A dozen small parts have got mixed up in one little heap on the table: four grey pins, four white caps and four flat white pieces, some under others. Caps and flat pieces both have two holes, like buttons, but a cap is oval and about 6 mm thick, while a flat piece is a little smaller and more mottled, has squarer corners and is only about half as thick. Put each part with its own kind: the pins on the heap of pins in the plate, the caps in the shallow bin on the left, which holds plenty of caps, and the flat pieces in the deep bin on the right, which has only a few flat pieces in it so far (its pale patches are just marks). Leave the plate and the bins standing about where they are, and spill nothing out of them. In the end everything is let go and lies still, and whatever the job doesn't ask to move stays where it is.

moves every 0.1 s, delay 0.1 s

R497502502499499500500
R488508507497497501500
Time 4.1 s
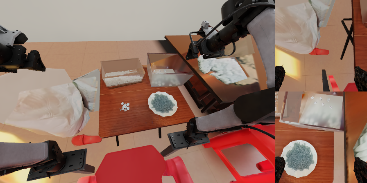C550 R573570366488587547598502522094 L403575333493590542599500516094

R473518514494494502500
R455529520490491502500
R440540522487490502500
R427549519485489500500
R416557511484489498500
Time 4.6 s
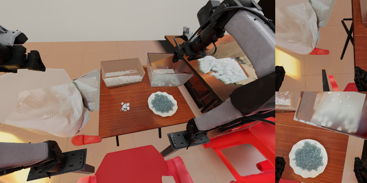C550 R552582371479593531592508538094 L403575333493590542599500516094

R409563499485489495500
R406567485485489493500
R409570472487490490500
R417569461489491489500
R428568452491492487500
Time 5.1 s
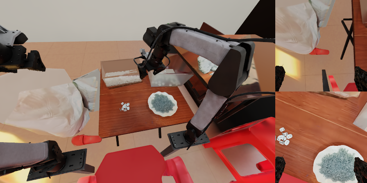C550 R512609361484599505580510559094 L403575333493590542599500516094

R442562449493493487500
R457553452496495488500
R473543461498497489500
R487529475499500491500
R498516490500502494500
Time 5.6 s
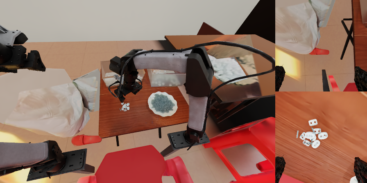C550 R491629341496600497572505569094 L403575333493590542599500516094

R505509499500503495500
R508505502501503495500
R509505501500503495500
R510505501500502495500
R509505500500502495500
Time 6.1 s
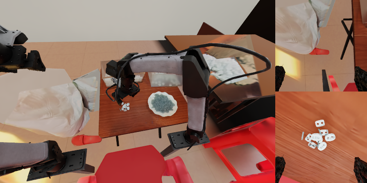C550 R490629340496600498573505568094 L403575333493590542599500516094

R509505500500502495500
R508505499499501495500
R507504498499501496500
R507502498498500497500
R505500498
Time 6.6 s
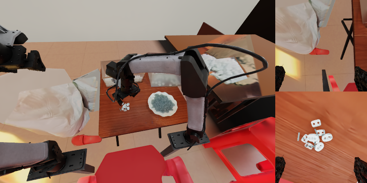C550 R492631341499600498574502567094 L403575333493590542599500516094

R503499498
R502499499
hold
hold
hold
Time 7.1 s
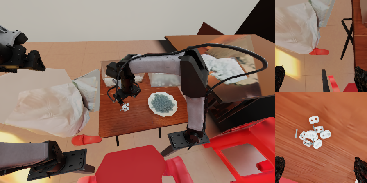C550 R493631340501600497574501567094 L403575333493590542599500516094

hold
hold
R492506505501495502460
R486513510501489503460
R481518514502485503460
R476517517503485505475
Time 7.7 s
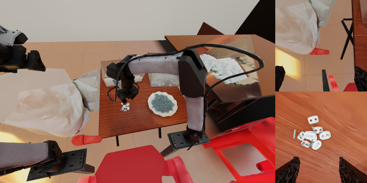C550 R493634341503600496572501570050 L403575333493590542599500516094

R473510518504486508485
R475501516505489509500
R476499515505490508500
R477500514504491507500
R477502513504491507500
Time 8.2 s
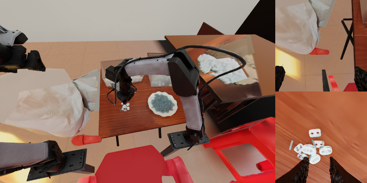C550 R489639344502600497562501579030 L403575333493590542599500516094

R479503513504492507500
R480502512504492507500
R480501513504493507500
R480500513504493507500
R481498511504495506500
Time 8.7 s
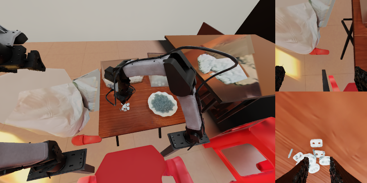C550 R487642345501600498556502583030 L403575333493590542599500516094

R483497510503496506500
R484496509503497506500
R485496508503498506500
R485496508503498506500
R485496508503498506500
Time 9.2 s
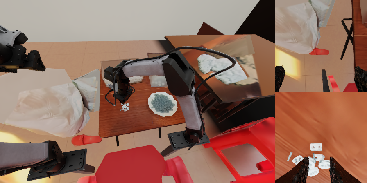C550 R486642346500600498555502584030 L403575333493590542599500516094

R487496507503498505500
R491498504502499503500
R495499502
hold
hold
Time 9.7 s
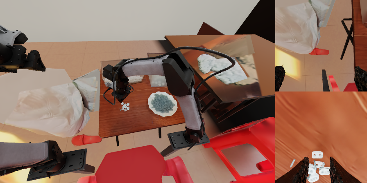C550 R483641348495600501553502585030 L403575333493590542599500516094

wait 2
R501505497499500499500
R501511495498500497500
R502515494497500496500
R503516495497500496500
R504512496498500497500
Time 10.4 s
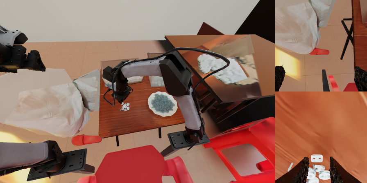C550 R483645347499600499553502584030 L403575333493590542599500516094

R503509496498500498500
R503509496498500498500
R504510495498500497500
R504510495498500497500
R504509495498500497500
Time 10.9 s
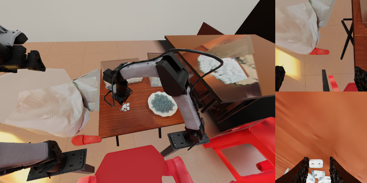C550 R484647347500600498554502584030 L403575333493590542599500516094

R505509496498500497500
R505509495498500497500
R505509495498500497500
R504509495498500497500
R505509495498500497500
R505509495498500497500
R505509496498500497500
R505509496499500497500
R505508496499500497500
R505508496499500497500
R505509496498500497500
R505509496498500497500
R505509495498500497500
R505509496498500497495
R505509496498500497495
R505508496499500497494
R505508496499500497494
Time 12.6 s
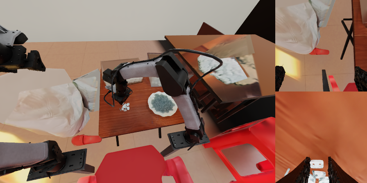C550 R483647347500600498554502584025 L403575333493590542599500516094

R505508496499500497494
R506508496499500497494
R506508496499500497494
R506508496499500497494
R506508496499500497494
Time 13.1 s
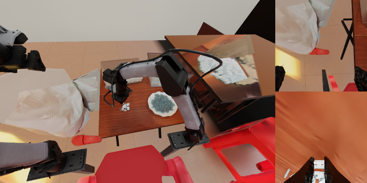C550 R483647347500600498553502584015 L403575333493590542599500516094

R506508496499500497495
R506508496499500497495
R505492496499500498507
R504476497500500499500
R504454497
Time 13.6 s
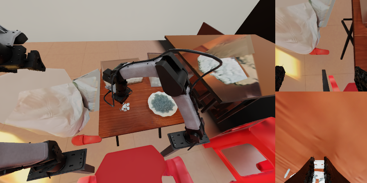C550 R484647347500600497554502584015 L403575333493590542599500516094

R503433498
R501438499
R505454497
R510470494
R508473495
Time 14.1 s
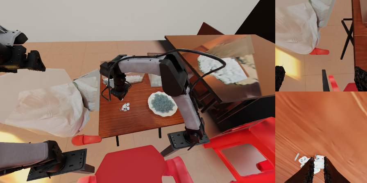C550 R483637347502600496553502584015 L403575333493590542599500516094

R504473498
R501473500503500504500
R498476501503500504500
R497482502503500504500
R498492502
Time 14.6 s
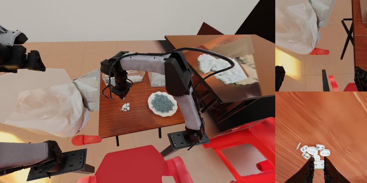C550 R484631346502600496553502584015 L403575333493590542599500516094

hold
R500504501
R500504500
R500504500
R500504500
R500504500
R500504500
R500504500
R500504500
R499504500
R499503500
R499503500
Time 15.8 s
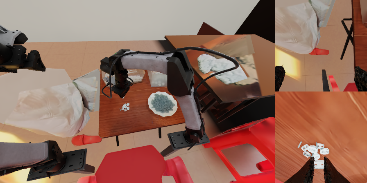C550 R484630346501600497553502585015 L403575333493590542599500516094

R499502500
R500502501
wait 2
R515489513500505500500
R531476527500509500500
R545464537500513500500
R555452543500515500500
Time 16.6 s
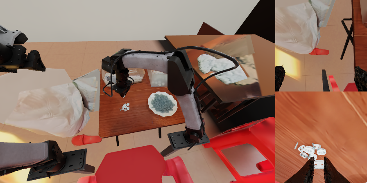C550 R487629350501600497557502582015 L403575333493590542599500516094

R555444541502514502500
R551441538504512504500
R546447530505510505500
R541454525505509505500
R530465516504506503500
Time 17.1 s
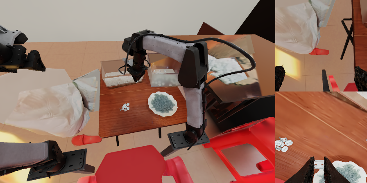C550 R506615369497600501574502568015 L403575333493590542599500516094

R527470517504507503500
R529473520504509503500
R535475525504512503500
R539476528505513503500
R538478527505514503500
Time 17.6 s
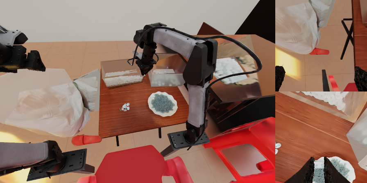C550 R518610380495600505583502556015 L403575333493590542599500516094

R537480527504514503500
R535481528504514503500
R535484529504514503500
R535495527501515501500
R534506526498515500500
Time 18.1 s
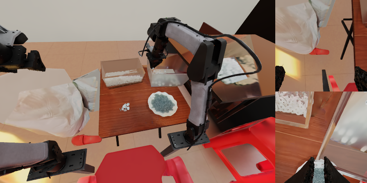C550 R531605392493599512591502541015 L403575333493590542599500516094

R531519524495516500500
R530527522494516499500
R527531519493516499500
R524531520494516499500
R522531522496517500500
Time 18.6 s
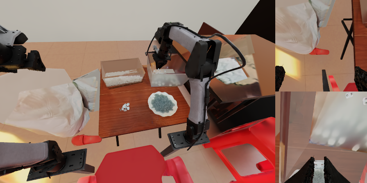C550 R541615399497600505597502526015 L403575333493590542599500516094

R522531523497517500500
R521532523499513501500
R519535523501509501500
R514536519503506501500
R509538512502504501500
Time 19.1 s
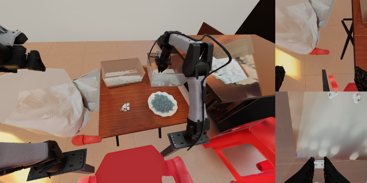C550 R549629406498600501599502511015 L403575333493590542599500516094

R506535509502503501500
R504529510503502501500
R504525509503502501500
R504522508503502501500
R505519506502502501500
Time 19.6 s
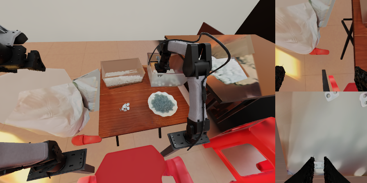C550 R550639407498600503599502511015 L403575333493590542599500516094

R504516506502502501500
R504514506
R504514505
R505512503
R505512502
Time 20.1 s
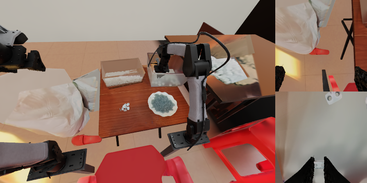C550 R549642407497600505599502511015 L403575333493590542599500516094

R505513502
R505511502499502501514
R505510501499502501511
R505510500498502501506
R505509500
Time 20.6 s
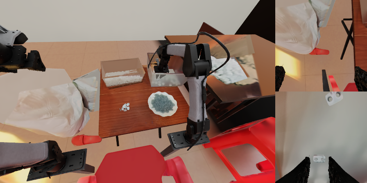C550 R549644408497600506599502511027 L403575334493590542599500516094

R505508500
R505508501
R504507501
R502503501
hold
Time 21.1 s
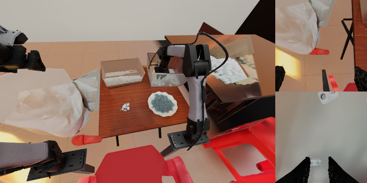C550 R551646408498600504600502509027 L403575334493590542599500516094

R498499501
R499499501
hold
hold
R499499501
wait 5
R499475501499500500500
R499452501498500499500
R500431499499500499500
R502425490498500499500
R499430475498503500500
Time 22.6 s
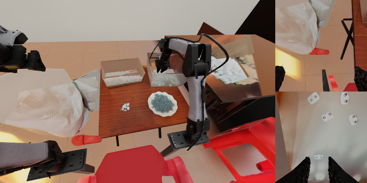C550 R549629414496599511600504509027 L403575334493590542599500516094

R494430467500506501500
R482431456503508502500
R483441465504506502500
R474441462506506503500
R472454459503507504500
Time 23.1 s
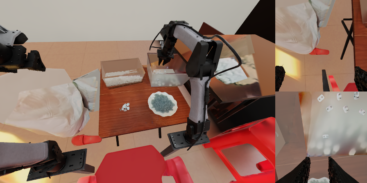C550 R545607406493598517600507502027 L403575334493590542599500516094

R469461454501509504500
R468470452500510504500
R469477453498511504500
R473490456496511502500
R474499459494512501500
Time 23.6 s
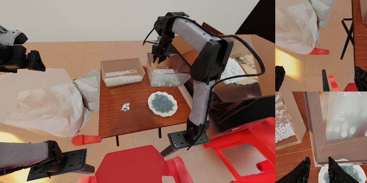C550 R532599392489598518599512491027 L403575334493590542599500516094

R476508459492512500500
R477510460492512499500
R478510462492512499500
R478509464493512498500
R478511464493512497500
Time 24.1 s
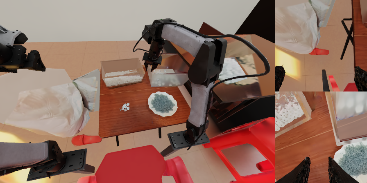C550 R522606381492599508597509479027 L403575334493590542599500516094

R478515463493512496500
R479518464493512495500
R479521465493512495500
R478523467495512496500
R477527468496512496500
